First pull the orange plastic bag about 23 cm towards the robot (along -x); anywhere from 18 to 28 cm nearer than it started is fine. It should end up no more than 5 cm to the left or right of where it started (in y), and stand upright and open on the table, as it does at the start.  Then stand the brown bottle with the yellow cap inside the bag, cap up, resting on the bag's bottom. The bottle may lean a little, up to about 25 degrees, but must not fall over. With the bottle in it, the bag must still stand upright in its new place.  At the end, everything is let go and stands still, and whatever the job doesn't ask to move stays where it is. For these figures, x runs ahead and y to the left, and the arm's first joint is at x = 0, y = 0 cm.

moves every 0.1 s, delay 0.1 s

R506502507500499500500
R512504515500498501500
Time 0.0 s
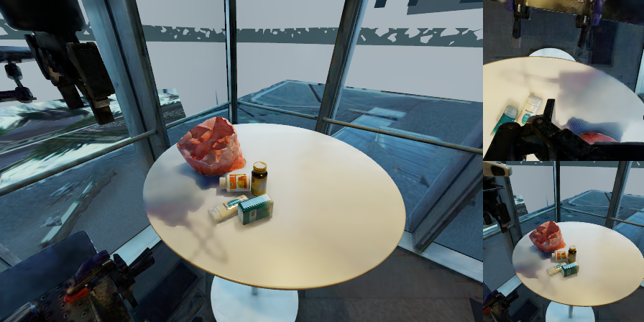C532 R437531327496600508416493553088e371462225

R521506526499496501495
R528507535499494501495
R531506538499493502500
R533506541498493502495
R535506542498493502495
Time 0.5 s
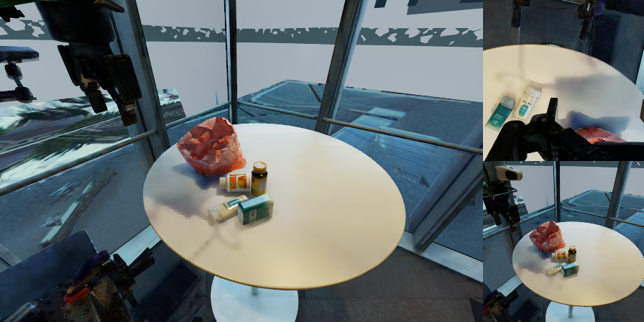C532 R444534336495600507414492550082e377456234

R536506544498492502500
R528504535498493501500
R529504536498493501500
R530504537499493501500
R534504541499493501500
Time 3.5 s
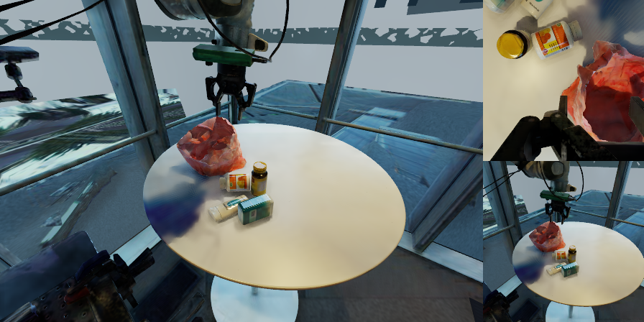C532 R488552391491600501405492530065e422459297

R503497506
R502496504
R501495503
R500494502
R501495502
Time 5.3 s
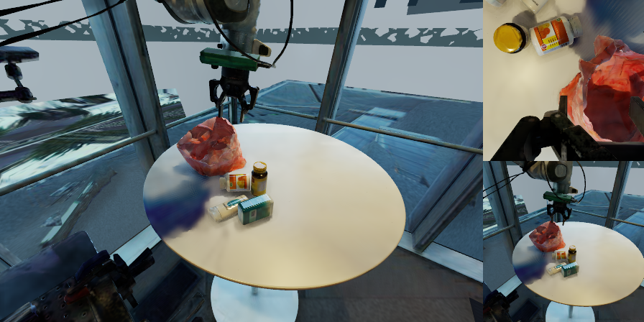C532 R489557393488599499404489527065e425462301

R503532514
R502527511
R501522508
R500519506
R499515505
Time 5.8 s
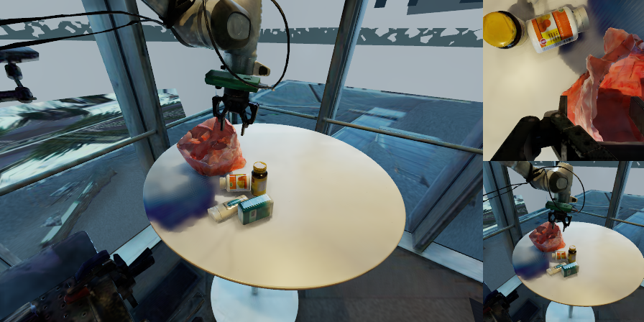C532 R490567395488599498404489527065e428466305

R497514504
R497513503
R496513503
R496513502
R496513502
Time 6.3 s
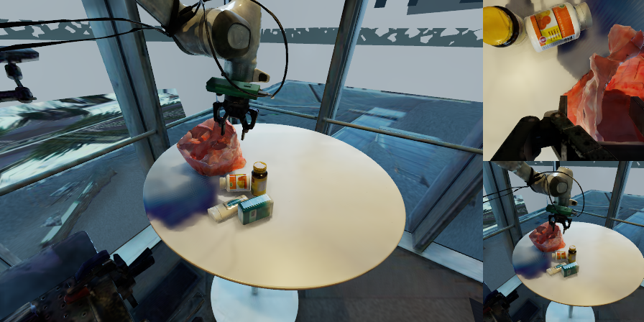C532 R490571396488599498404489527065e428467307

R497510502
R497507502502500499460
R497505502502500499460
R497504502502500499460
R497503502502499498460
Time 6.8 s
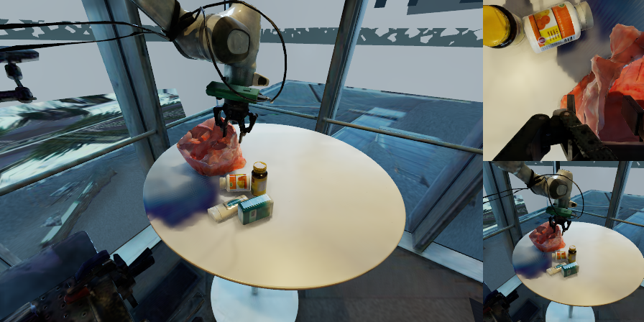C532 R490573396488599498404489527041e429467307

R497503502502499498460
R497503501502500499469
R498501499501500499479
R499499498501500499489
R499497497
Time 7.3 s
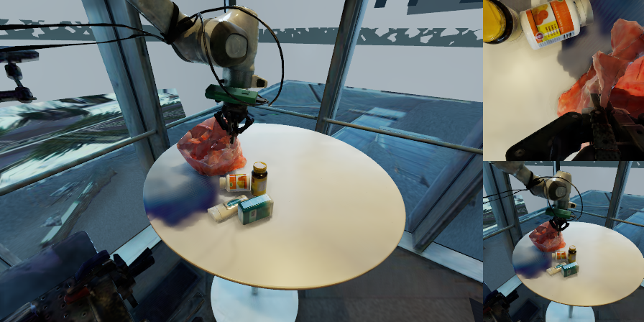C532 R489575397489599500404489526004e428467307

R499496497
R499496497
R500498498
hold
hold
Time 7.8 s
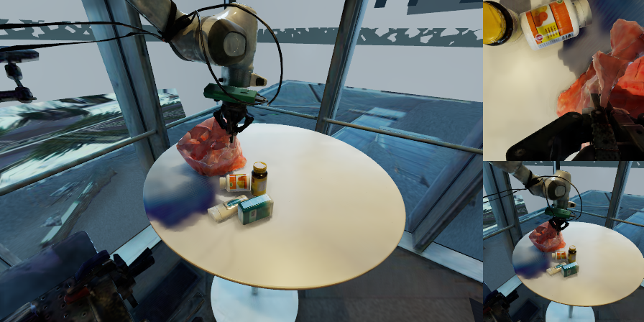C532 R489573397489599500404489526004e428466306

hold
hold
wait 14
R495500495
R488499489
R478499478
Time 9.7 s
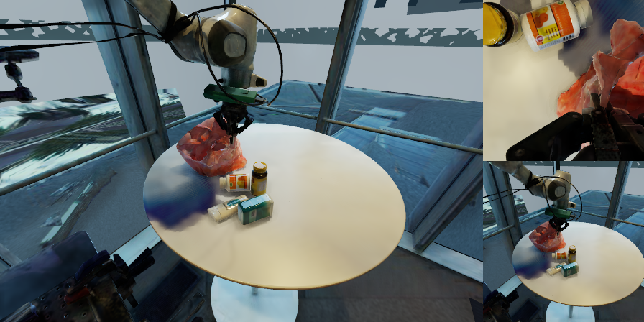C532 R488574396489599500404490526004e427465305

R468497468
R468495467
R465492463
R462491459
R465492462
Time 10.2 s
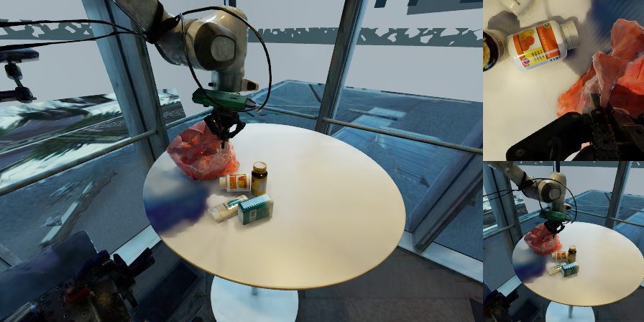C532 R480575388489599500404489525004e423460300

R463493459
R462494457
R463495459
R462494457
R462494456
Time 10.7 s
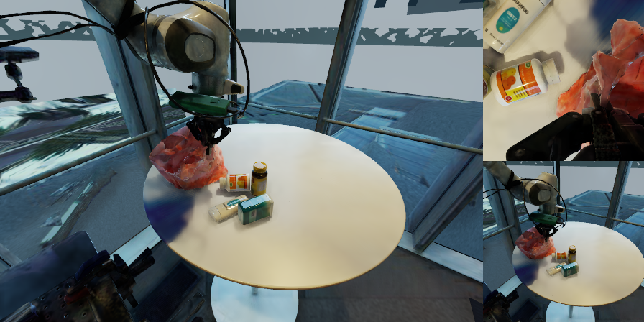C532 R470575376488599500404489524004e416454290

R464494457
R466494460
R470494465501503499497
R474495470501503499497
R478495475500503499497
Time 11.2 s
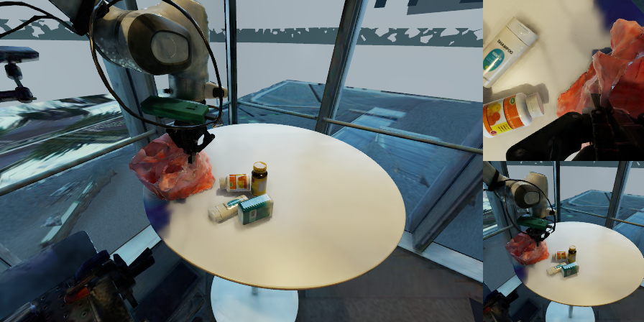C532 R460574365488599500403489523004e410450280

R481496479500503499497
R484496484500503499497
R486496486501504499497
R486497488501504499497
R486497488501504499497
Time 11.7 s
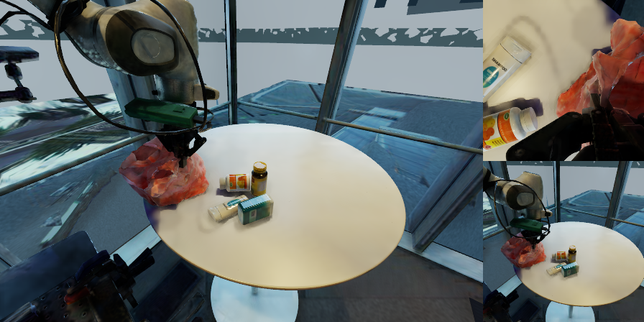C532 R457574360489599499403489523004e406448275

R486497488500504500497
R487496488500504500497
R489496491500504500497
R490496493500504500497
R491496494500504500497
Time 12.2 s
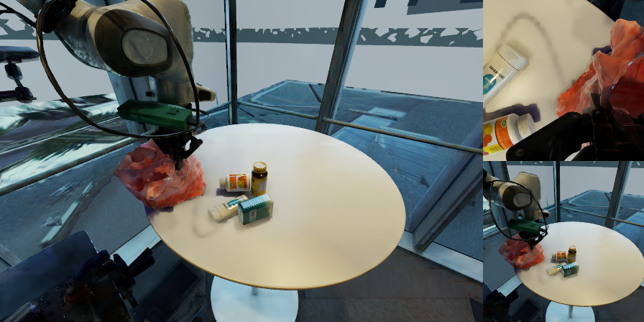C532 R455574358489599499403489523004e405448273

R492497495500504500497
R492497495500504500497
R493497496
R495497497
R498498498
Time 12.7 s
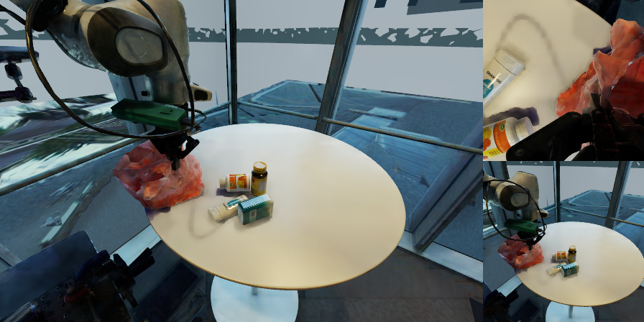C532 R453574357489599500404489526004e404448271

hold
hold
hold
hold
hold
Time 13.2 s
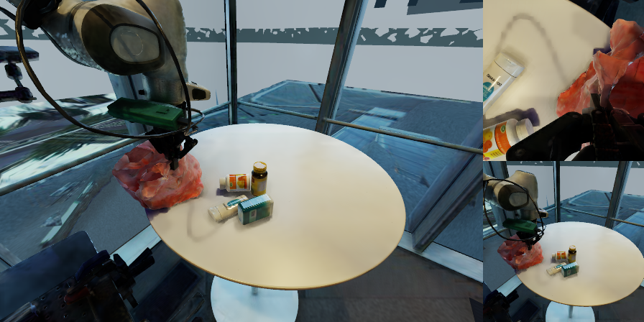C532 R453573356489599500404489527004e403448270

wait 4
R501501501500499500540
R501501501500499500540
R501501501500499500540
R501501501500499500539
R501500501500499500529
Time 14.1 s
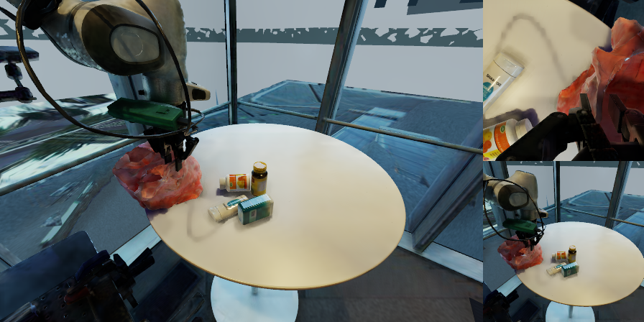C532 R453573356489599500404489527031e403448270

R501500501500499500520
R501500501501499500510
hold
hold
hold
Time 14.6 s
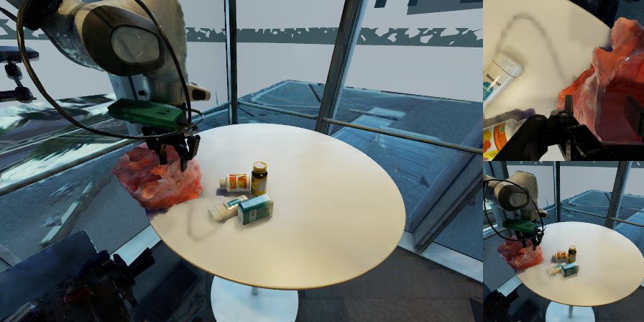C532 R453573356489599500404489526055e403448270

hold
hold
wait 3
R500492500
R501483500
R503466500
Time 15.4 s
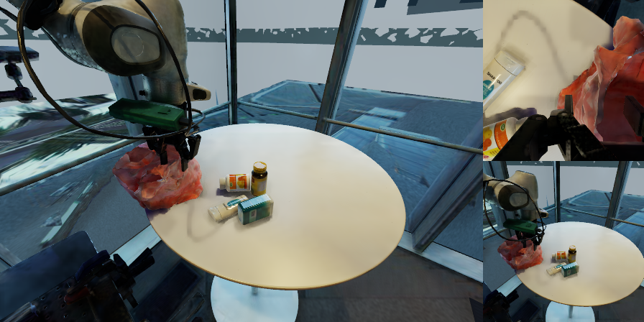C532 R453573357489599501404489525055e403447270

R503450498
R513440498
R523436498499500499500
R535453500498499498506
R542472501497498497506
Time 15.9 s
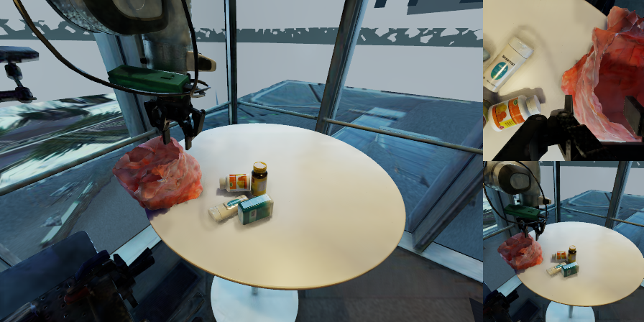C532 R460555360490599504404490525055e402447267

R544489501496498497506
R546500504495498498506
R548505506495498498505
R548506508495498498500
R549505509496498497500
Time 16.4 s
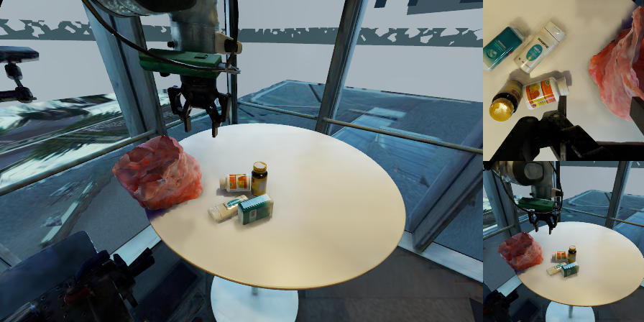C532 R474553362494600503403493524067e406448271

R550504510496498497500
R549503511497498496500
R550505511497497496509
R550507511498497496509
R549508511498498496506
